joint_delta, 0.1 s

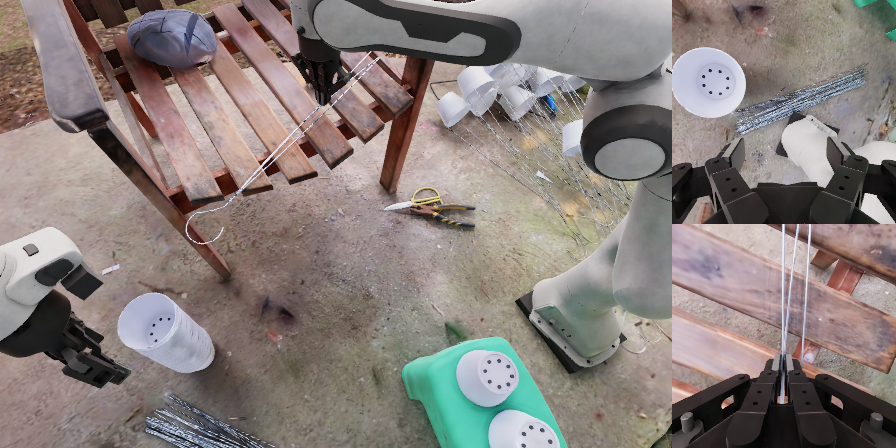R joints 33 25 5 -66 -3 90 54, 549 -86 435, 1 -2 -100, -88 -47 0, 3. L joints -7 -47 -3 -138 -11 79 10, 231 395 442, -24 -10 -97, -88 -41 26, 73. Camera 18 156 969, 42 -22 -88, -45 -89 0

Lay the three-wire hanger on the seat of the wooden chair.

R496520506524507495470497 L500500500500500500500501
